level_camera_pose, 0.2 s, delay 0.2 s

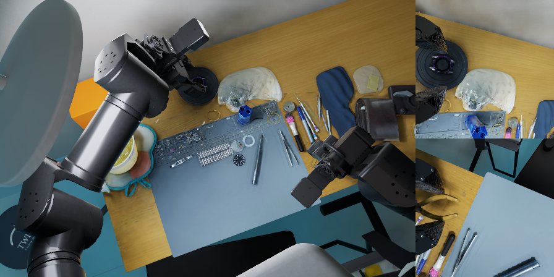R 290 915 192, 12 98 13, -72 0 69, 44. L -26 880 403, 45 86 22, 44 0 -90, 53. Camera 960, 0 96 27, 100 0 0
R573729298512598513428500569044 L494720351545586522544500410053

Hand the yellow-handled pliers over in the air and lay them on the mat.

R572728298512598513428500569000 L494720351545586522544500410054
